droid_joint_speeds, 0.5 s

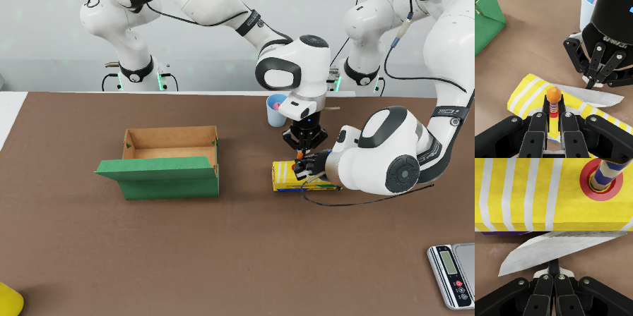R joints 27 31 31 -102 -39 134 80, 412 153 28, 26 4 -96, 4 -100 -3, 0. L joints 25 43 -59 -91 -1 93 119, 496 128 110, -59 -37 -72, -54 84 0, 11. Camera 1064 -33 896, -59 -1 -81, -1 100 0

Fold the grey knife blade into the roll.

[0.01, 0.08, -0.02, 0.12, 0.00, -0.04, -0.05, 1.00, 0.00, 0.00, 0.00, 0.00, 0.00, 0.00, 0.00, 0.99]
